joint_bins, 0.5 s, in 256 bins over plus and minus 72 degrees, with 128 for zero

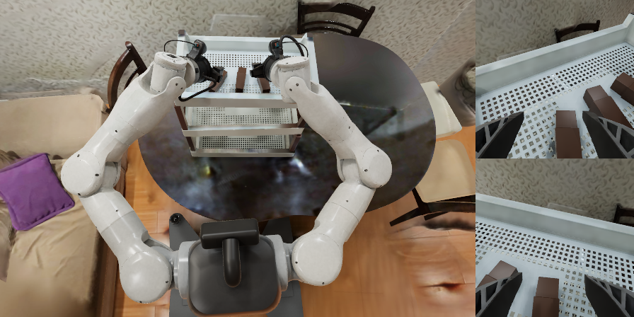R joints 3 -49 29 -90 135 56 -69, 597 -146 500, 75 16 -64, 20 -98 0, 59. L joints -17 -58 -8 -80 -118 56 28, 602 27 505, 64 -43 -64, -56 -83 0, 59. Camera -17 -11 1259, 37 -3 -93, -7 -100 0

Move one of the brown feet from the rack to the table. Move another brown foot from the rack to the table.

135 129 115 132 128 125 137 191 123 126 139 132 126 125 123 191
